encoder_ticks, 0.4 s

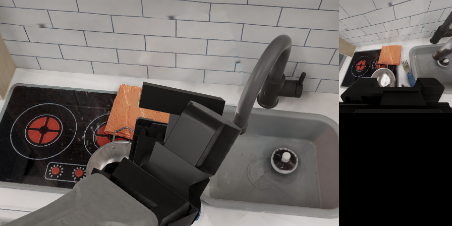R joints -31 88 45 -11 -29 -17, 319 -112 50, 69 14 -70, 0 -98 -20, 34. Camera 74 -158 586, 55 5 -83, 10 -100 0
1691,3045,2555,1926,1719,1854,34

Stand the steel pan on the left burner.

1704,3093,2542,1989,1723,1875,34
